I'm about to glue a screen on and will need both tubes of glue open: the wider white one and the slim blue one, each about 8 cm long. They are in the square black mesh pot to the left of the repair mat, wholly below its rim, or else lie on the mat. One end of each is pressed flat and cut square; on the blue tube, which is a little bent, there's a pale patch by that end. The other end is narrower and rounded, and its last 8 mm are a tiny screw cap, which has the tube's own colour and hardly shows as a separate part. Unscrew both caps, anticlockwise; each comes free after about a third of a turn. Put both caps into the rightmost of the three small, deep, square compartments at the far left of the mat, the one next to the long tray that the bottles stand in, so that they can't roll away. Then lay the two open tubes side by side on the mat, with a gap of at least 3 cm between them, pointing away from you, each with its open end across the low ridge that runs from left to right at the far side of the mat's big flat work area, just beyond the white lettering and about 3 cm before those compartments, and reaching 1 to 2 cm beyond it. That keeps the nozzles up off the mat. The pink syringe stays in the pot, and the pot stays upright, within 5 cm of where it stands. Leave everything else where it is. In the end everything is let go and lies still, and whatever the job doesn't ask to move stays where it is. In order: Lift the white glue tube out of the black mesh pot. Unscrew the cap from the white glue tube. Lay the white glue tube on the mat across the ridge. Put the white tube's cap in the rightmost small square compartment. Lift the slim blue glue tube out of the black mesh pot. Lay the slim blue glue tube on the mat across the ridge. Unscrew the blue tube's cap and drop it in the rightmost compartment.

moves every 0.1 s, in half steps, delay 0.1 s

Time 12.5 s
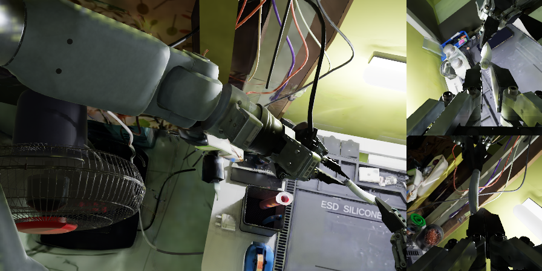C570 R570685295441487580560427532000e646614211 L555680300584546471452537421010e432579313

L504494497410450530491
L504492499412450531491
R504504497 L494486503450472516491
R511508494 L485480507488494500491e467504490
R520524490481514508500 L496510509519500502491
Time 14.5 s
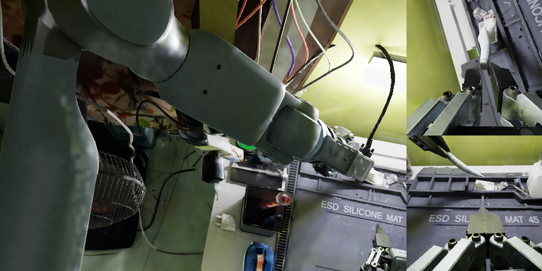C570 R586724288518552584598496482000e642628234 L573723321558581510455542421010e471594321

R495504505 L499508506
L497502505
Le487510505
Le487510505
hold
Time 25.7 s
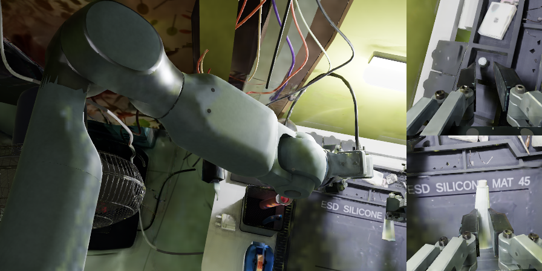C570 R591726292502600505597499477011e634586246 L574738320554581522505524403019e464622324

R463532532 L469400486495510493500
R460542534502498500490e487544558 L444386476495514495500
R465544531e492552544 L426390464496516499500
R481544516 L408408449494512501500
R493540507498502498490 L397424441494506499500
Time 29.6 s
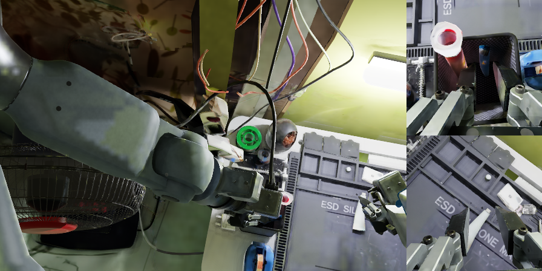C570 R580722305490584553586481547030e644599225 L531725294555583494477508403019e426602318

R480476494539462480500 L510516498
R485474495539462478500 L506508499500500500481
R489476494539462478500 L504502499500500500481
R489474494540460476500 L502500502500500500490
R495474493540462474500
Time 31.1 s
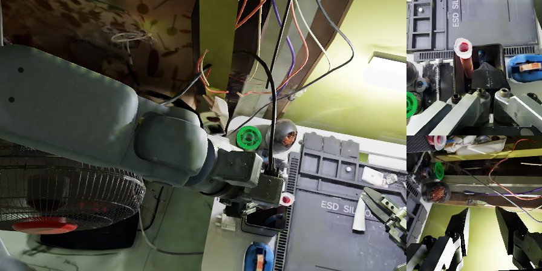C570 R568693298431516571488401511030e643595226 L528703294555583492480504402000e415591310

R511478494542456474500 L547440511459456479500
R511482494540456474500 L578454515460456475500
R509490496539456472500 L593468517459458477500
R508492498539454472500e496496519 L595474516457460480500
R508496500540454474500e496502519 L587478518464464483500
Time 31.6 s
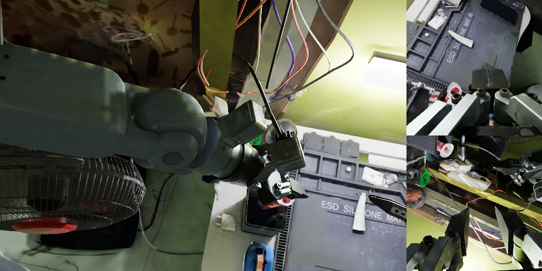C570 R568688293410513542471411466030e640592232 L544690295573567488516467407000e410598309

R509496506542456475500 L574484516468468484500
R507500505537458479500 L559486509475476487500
R505500507533460479500 L547490509482482491500
R505504505527468482500e492498522 L525494505491490496500
R505502507522474488500e496502511 L509498502
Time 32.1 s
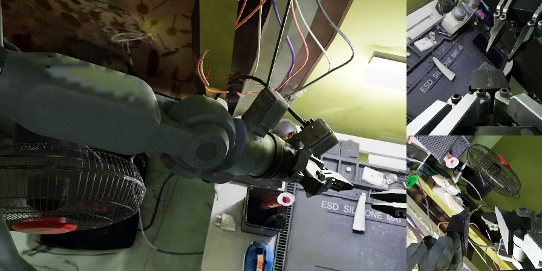C570 R568687292403523510476433429030e638591240 L560686297583556492530444423000e417606315

R505502505511488494500
R503500507
hold
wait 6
L475520497511508506517
L450538493523514514517
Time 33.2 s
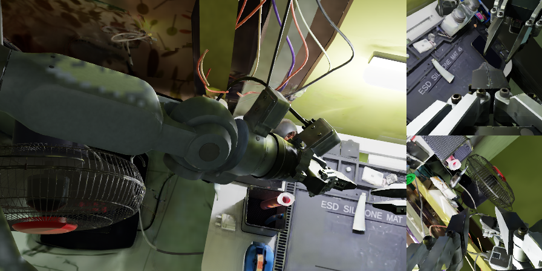C570 R569688292404526504480440423030e638591241 L560687298582556492530445422001e417606315

L420558487531522522514
L405566482538528525500
L402566487538528525500
L404560486533528524500
L412552489529528521500
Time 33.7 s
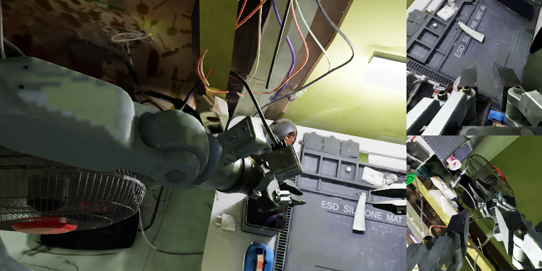C570 R569688292404527504480440423030e638591241 L539701296569572496519477405016e413600311

L420548489527528521500
L447544488527530521500
L467540486526532519500
L494534491521528504500
L511534496513520491500
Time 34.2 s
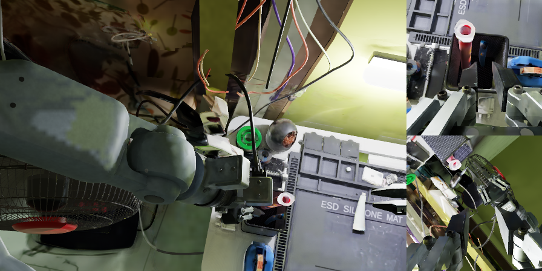C570 R569688292404527504480440423030e638591241 L526712294556583499494503400016e414595311

L506526497505510493500
L498512498
hold
hold
L504512501
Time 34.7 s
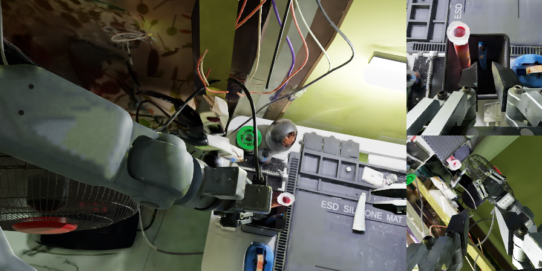C570 R569688292404527504480440423030e638591241 L527716294559581499488507401016e417598313

L510520500498502502500
L512526500498504502500
L515524501500504502500
L516528501
L520528500
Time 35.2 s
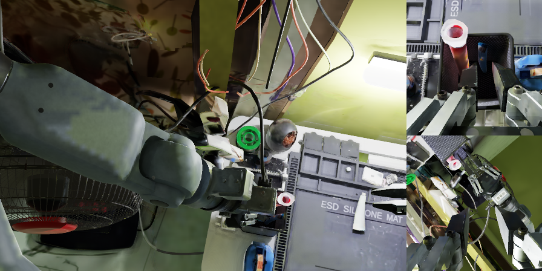C570 R569688292404527504480440423030e638591241 L530721293558581497485507401016e421600316

L516524499
L512518500
L506510501
L502504502
hold
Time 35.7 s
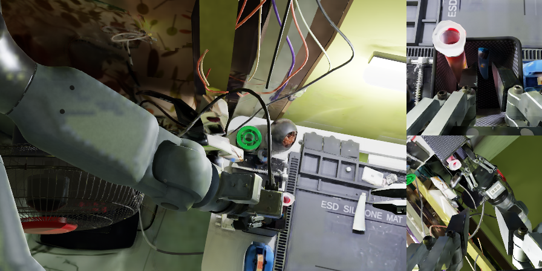C570 R569688292404527504480440423030e638591241 L532725293558581497485507401016e426604319

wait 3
L504504499
L508508498
L508512498
L508512500
L506510501
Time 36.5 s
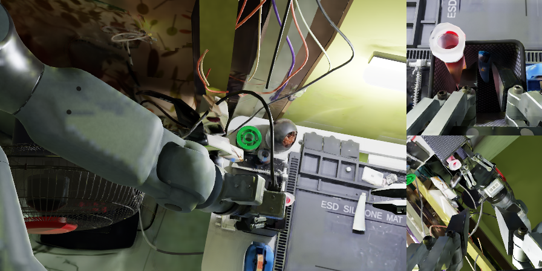C570 R569688292404527504480440423030e638591241 L534727293558581497485507401016e428606319

L506508499
L504506499
hold
hold
hold
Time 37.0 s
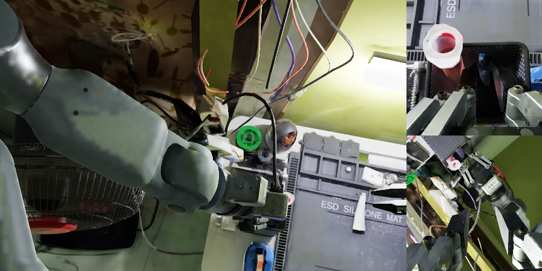C570 R569688292404527504480440423030e638591241 L535728293558581497485507401016e429607320

hold
L500500500500500500493
L500500500500500500493
L500500500500500500492
hold
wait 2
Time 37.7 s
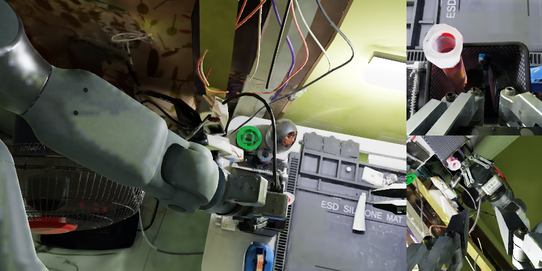C570 R569688292404527504480440423030e638591241 L535728293558581497485507401007e429607320

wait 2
L498492500
L496484501
L496480501
L496480501
L496486501
L498494500
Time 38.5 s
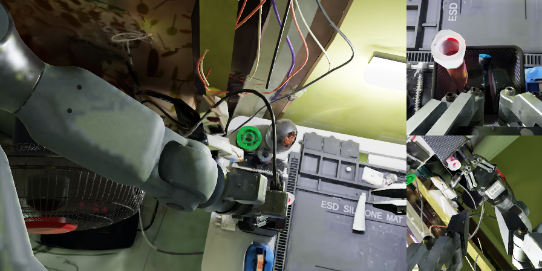C570 R569688292404527504480440423030e638591241 L535725293558581497485507401007e427604319

hold
hold
L490464500
R500500498502502498500 L482430503
L481396508
R495496497 L476384505
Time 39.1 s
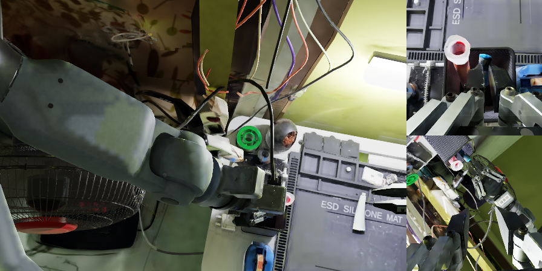C570 R569688293404528505479440423030e638590241 L532716294558582497486506401007e422599316

R498498498500502498500 L496394503481490487500
R498498498502504498500e509500474 L517410503461478479500
Re510502469 L554438516454474472500
R498496500502504498500 L586452524457476468500
L590470521458478472500
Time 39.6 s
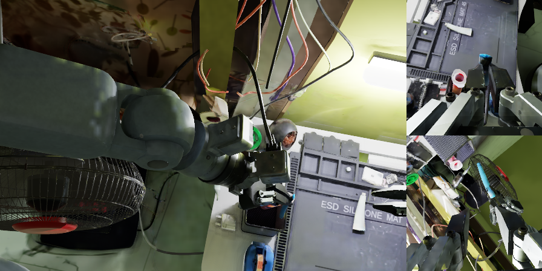C570 R569688292404528507477441423030e639590237 L538693294571568484498480402007e409594307

R500498498499504496500 L587476520460480475500
L577482518468484480500
L566486516474486481500
R500500500502502498500 L553488512479488484500
R502502500501504496500e508500476 L542492508482490489500
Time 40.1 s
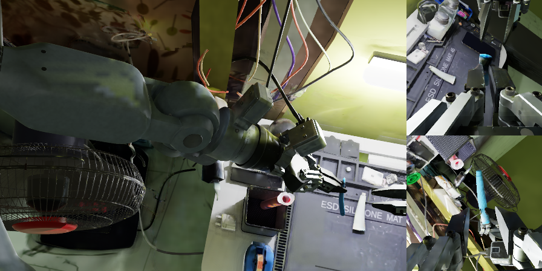C570 R568687292405530509474441423030e639589236 L558687297586546479506450413007e416606314

Re506500476 L524494506491496494500
L508498500
hold
hold
hold
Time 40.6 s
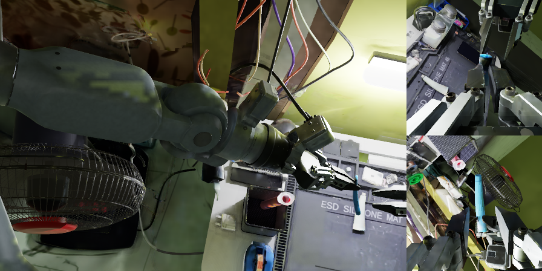C570 R569687292406531510473442423030e640589233 L562687298588542479506445417007e418610316

hold
hold
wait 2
R486504503502500498500
R473510505504498497500
R464508505
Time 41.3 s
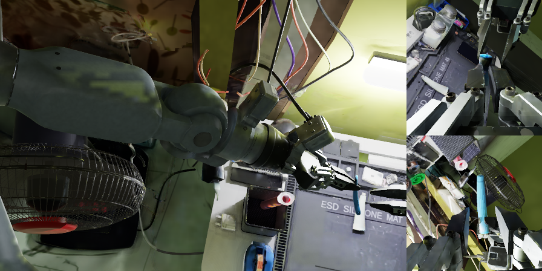C570 R567688293406533511471443423030e639589233 L562687298588542479506445417007e418610316

R466510505
R474510503
R480508502
R488504500502500500470
R494500499502500500470
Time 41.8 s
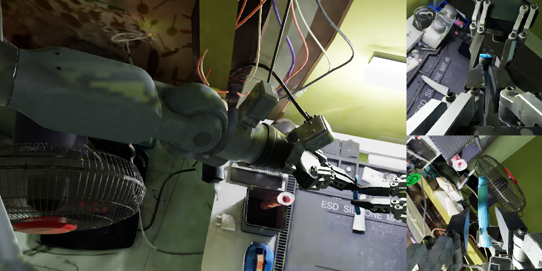C570 R561690294406533510472444422025e639590237 L562687298588542479506445417007e418610316

R498500498500498500481
hold
L498500500500500500530
L498500500500500500530
L498500500500500500522
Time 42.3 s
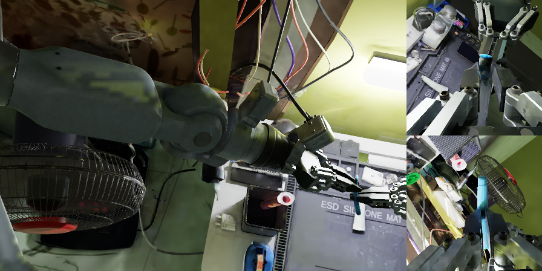C570 R560690294406533510472444422005e638590237 L562686298589541479506445417022e418610316

L498500500500500500506
L485494505
L469486508
L458482512
L453478511
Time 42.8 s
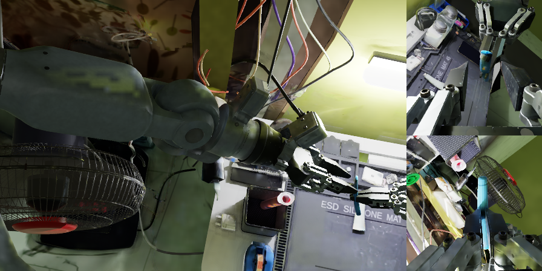C570 R560690294406533509473444422005e639590237 L558685299589541479506445417035e415608314

R502500502487514505496 L471486508510504500493
R503502504473528509496 L490496502520510498493
R504506497462536514496 L499498496526516497494
R501504496458540516496 L500500498532518498500
R501506496456542517496 L502498500536520497500
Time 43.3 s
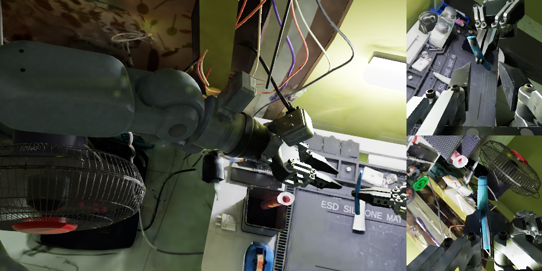C570 R561690296407529523463428442005e640590232 L553683300587543478498458409029e410605311

R499506496455542519496 L502500498536520495500
R499504496455542519496 L503500495536520495500
R499506496457542519496 L503502493534520497500
R499504496457540521496 L504502491536520497500
R499506494456540523496 L504504491538518497500
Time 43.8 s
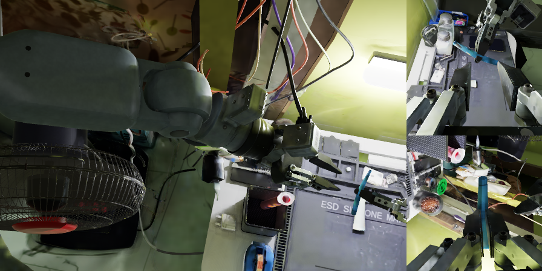C570 R563692298417529547463407492005e642590222 L553683300585548477479491403029e413601312

R499506496456540523496e500490467 L506504487536518497500
R497506493456538523496e497484476 L506502487536520497500
R499504494456538523496 L508502488536520499500
R500504492456538523496 L508504488536518499500
R500504490457540521496 L510506488538518497500
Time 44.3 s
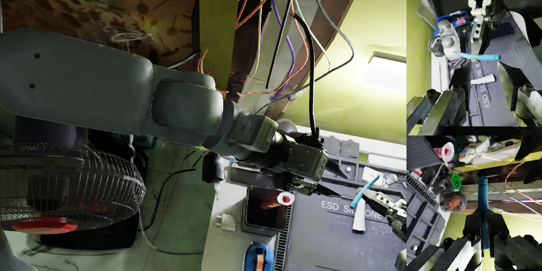C570 R566694300432536564489409540005e641586217 L555684298582554480463524410029e418596313

R500506488457540521496 L508508488536518499500
R499504486458538523496 L510508490536518499500
R500504488458540523496 L511506492538518499500
R500502488461536522496 L509510492535514499500
R497500484465532521496 L509508494533514500500
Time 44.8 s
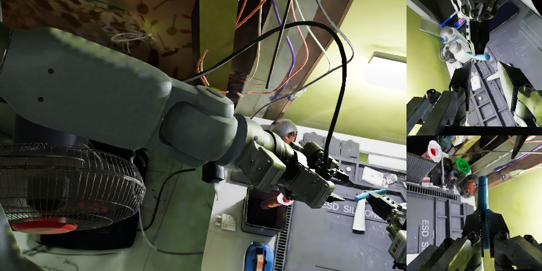C570 R569696299450551570527432568005e636576220 L558686297581558487451553431029e424591315

R500500488472528516496 L509508494531512500500
R496500489478522512496e491482494 L509506496527510501500
R495500493489510506496e496492491 L505506495520508500500
R493498497 L506506499518506500500e513500504
R495500497 L502504500510504500500
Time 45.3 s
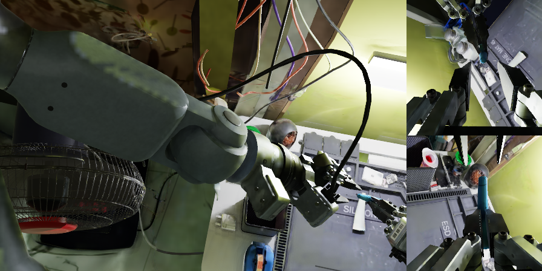C570 R571697298458559569547449572005e633570221 L560687297580560494445568451029e430588316

R495498497 L503500495
R495498497
R495500497
R498500498
hold
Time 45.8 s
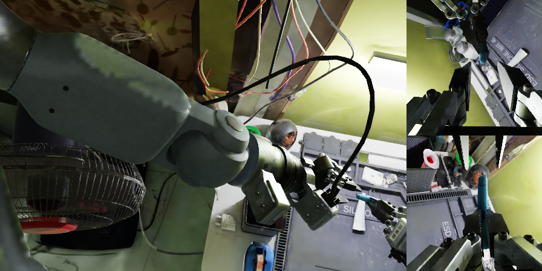C570 R570696298458559569547449572005e633570220 L560688296580560495445569453029e431589317

hold
L506504499
L512508500502498500500
L514508499
L510508498
L506504501500500502472
L502502502500500502472
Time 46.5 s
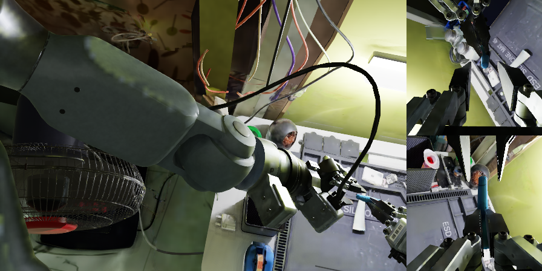C570 R570696298458559569547449572005e633570220 L563689296580560496445570454023e434590318

L500500500500500500482
L500500502500500500493
L500500502464470503493
L498500502427442504493
L498498500415432504493
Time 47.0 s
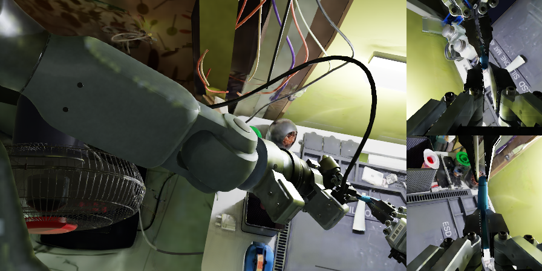C570 R570696298458559569547449572005e633570220 L563690296579561496452558434008e432594318

L500500502415432504493
L500500502417434504493
L500500500415434504493
L500500500415434504493
L500500500417434504493
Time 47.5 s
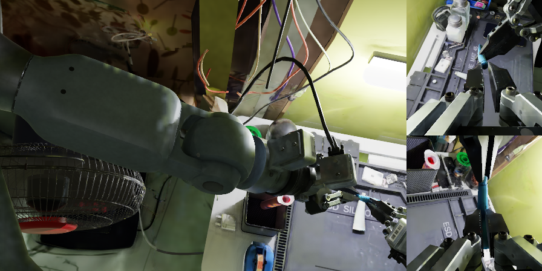C570 R570696297457559569547449572005e633570220 L562690295579562497508485402008e422611318

L500500500417432504493
L500500500415432504493
L500498498415434504493e493520495
L500498498415434504493e493516495
L500500500454464503493
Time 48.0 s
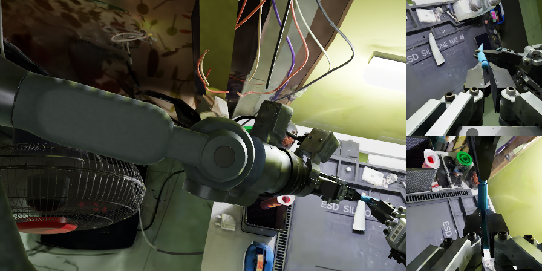C570 R570697297458559569547449572005e633570220 L562690294577563497558427464008e418621316

L502498500490492500493
hold
hold
R506504499 L489490498
R512510500 L480482500
R519544513486520503496 L489514514512512508493
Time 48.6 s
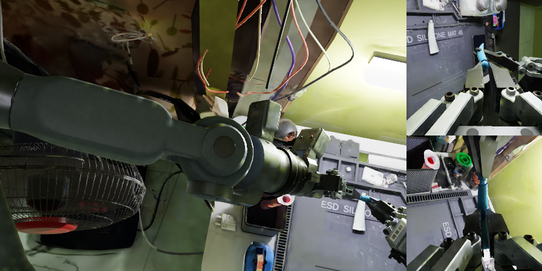C570 R570697298457559569547449572005e634572220 L561688294577563497562424479008e418622316

R519574527473540507496 L502550530524524518493
R509574527467548510496 L500576543527530533493
R509568525467552508496 L493582546529532543493
R505552515469552508496e528590509 L491576547529534545493
R503542507469552508496e514568532 L488574543528534548493
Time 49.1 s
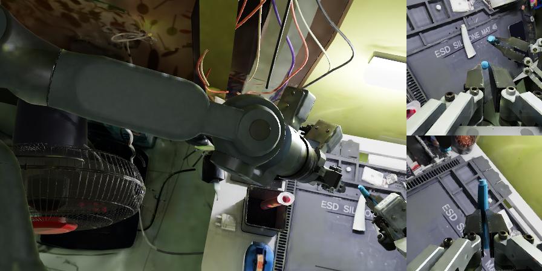C570 R577714302481575564576470558005e641588222 L559703301557582494569448449008e432615321

R500530500471550508496 L488576543528534548493
R499522496473546505496 L490576541526534548493
R500514490473544505496 L495582548527536544493
R504506489471544506496 L506584554528538537493
R509498484469544506496 L535566552519524504493
